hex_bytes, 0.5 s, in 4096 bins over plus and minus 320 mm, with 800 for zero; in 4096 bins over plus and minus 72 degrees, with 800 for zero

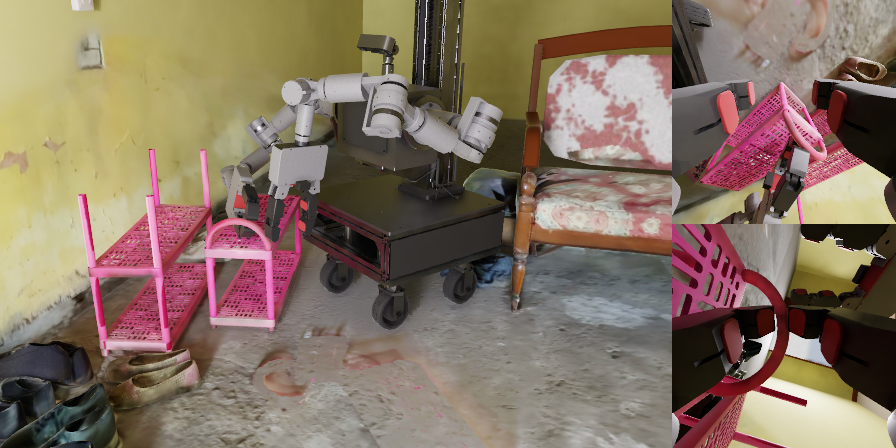R -274 656 1796, 32 14 -94, 26 -96 -5, 3. L -147 655 1718, -17 98 7, -78 -9 -62, 106. Camera 1042, 0 34 94, 100 0 0

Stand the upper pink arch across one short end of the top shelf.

8037E5803800800800FFF800800800800800800000
